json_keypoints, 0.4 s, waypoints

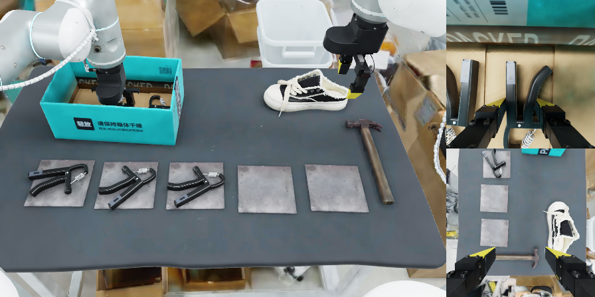R 839 -336 249, 1 1 -100, 100 1 1, 85. L 969 272 22, -1 0 -100, 4 100 -1, 49. Camera 141 -4 849, 63 -3 -77, -2 -100 2
{"right": {"points": [838.1, -337.4, 369.0, 786.6, -336.7, 248.4, 892.0, -335.7, 249.5]}, "left": {"points": [969.8, 272.2, 141.5, 970.5, 306.3, 21.3, 967.5, 237.0, 21.7]}}

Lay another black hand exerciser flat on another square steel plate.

{"left": {"points": [971.0, 272.4, 141.5, 969.4, 281.6, 21.5, 968.5, 261.7, 21.6]}}
